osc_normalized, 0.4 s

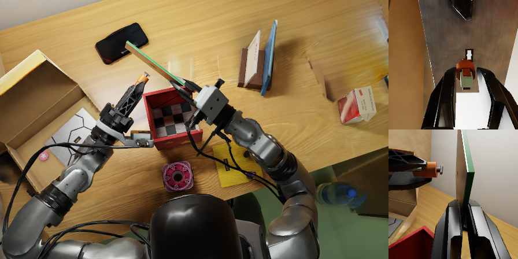R 335 9 223, 70 71 5, 70 -70 13, 4. L 335 81 235, 70 -70 15, 36 16 -92, 17. Camera 97 10 942, 19 -3 -98, -15 -99 0

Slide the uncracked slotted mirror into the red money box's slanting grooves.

[0.001, -0.001, 0.002, 0.000, 0.000, 0.000, 1.00, 0.033, -0.034, 0.006, 0.000, 0.000, 0.000, 1.00]
